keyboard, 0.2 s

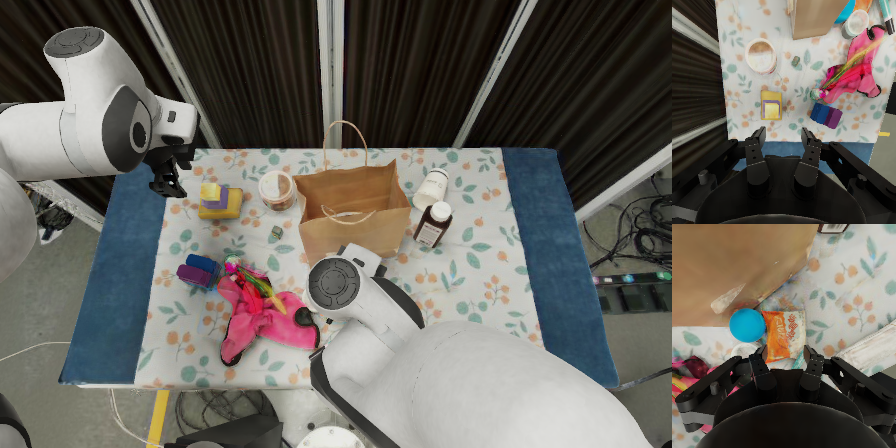R 9 808 161, 7 99 12, 88 -1 -48, 58. L -321 657 379, 0 100 -1, 0 -1 -100, 55. Camera 879, -2 92 39, 100 2 0

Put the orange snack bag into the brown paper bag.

R> d2 f15 w3
